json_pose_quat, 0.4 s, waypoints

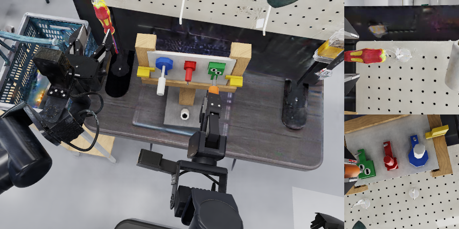R 466 10 301, 100 6 0, 1 -21 98, 20. L 555 281 337, 100 0 -6, 1 -100 3, 51. Camera 231 46 857, 32 7 -94, 21 -98 0
{"right": {"position": [0.466, 0.010, 0.301], "rotation": [0.429, 0.538, 0.460, 0.561], "gripper": 0.020}, "left": {"position": [0.555, 0.281, 0.337], "rotation": [0.009, 0.727, 0.013, 0.687], "gripper": 0.051}}

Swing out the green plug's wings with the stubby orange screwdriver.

{"right": {"position": [0.469, 0.013, 0.304], "rotation": [0.485, 0.483, 0.514, 0.517], "gripper": 0.007}, "left": {"position": [0.555, 0.281, 0.336]}}
